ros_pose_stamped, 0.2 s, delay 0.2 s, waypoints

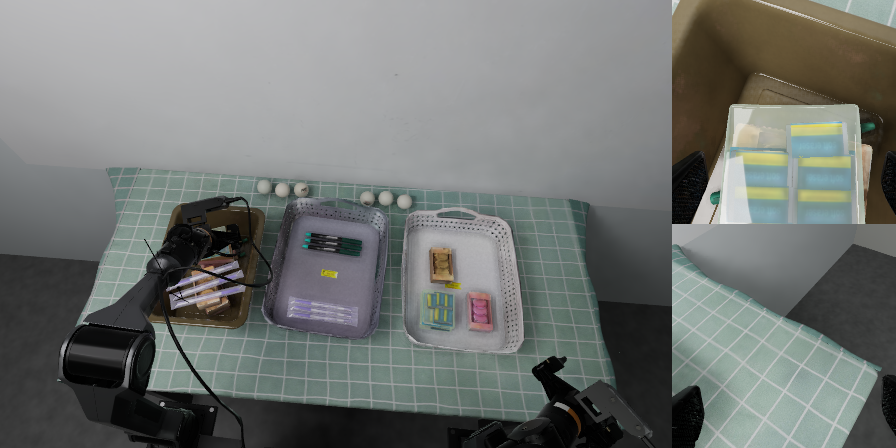R 118 -445 183, 51 -64 -57, -78 -62 -1, 100. L 385 310 107, 47 19 -86, 35 -94 -1, 99. Camera -30 0 980, 49 2 -87, 8 -100 2
right_pose: {position: {x: 0.1181, y: -0.4452, z: 0.1833}, orientation: {x: 0.798, y: -0.387, z: 0.417, w: 0.199}}
right_gripper: {position: 0.0998}
left_pose: {position: {x: 0.3846, y: 0.3102, z: 0.1071}, orientation: {x: -0.951, y: -0.170, z: -0.255, w: 0.052}}
left_gripper: {position: 0.0987}

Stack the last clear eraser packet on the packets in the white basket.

right_pose: {position: {x: 0.1175, y: -0.4458, z: 0.1834}, orientation: {x: 0.798, y: -0.388, z: 0.418, w: 0.197}}
left_pose: {position: {x: 0.3843, y: 0.3109, z: 0.1038}, orientation: {x: -0.950, y: -0.171, z: -0.255, w: 0.049}}
left_gripper: {position: 0.0994}
